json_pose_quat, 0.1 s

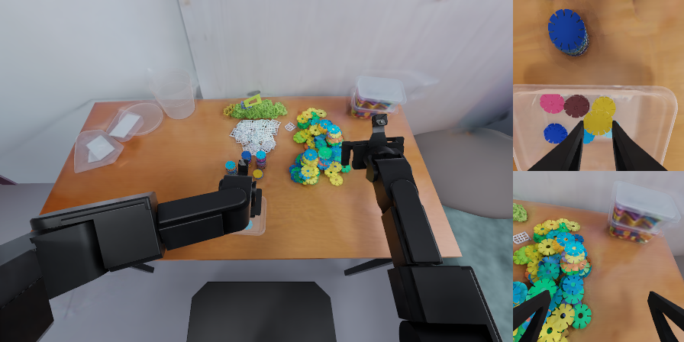R 605 -277 130, 85 -10 -52, -2 -99 17, 99. L 443 62 44, 11 1 -99, -6 -100 -1, 28. Base. Camera 219 25 641, 50 0 -87, 0 -100 0
{"right": {"position": [0.605, -0.277, 0.130], "rotation": [0.079, 0.872, 0.035, 0.483], "gripper": 0.099}, "left": {"position": [0.443, 0.062, 0.044], "rotation": [0.005, -0.998, 0.031, -0.057], "gripper": 0.028}, "base": [0.000, 0.000, 0.000]}

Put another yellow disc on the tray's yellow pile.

{"right": {"position": [0.605, -0.278, 0.130], "rotation": [0.078, 0.872, 0.035, 0.482]}, "left": {"position": [0.444, 0.059, 0.039], "rotation": [0.003, -0.998, 0.031, -0.058], "gripper": 0.027}}
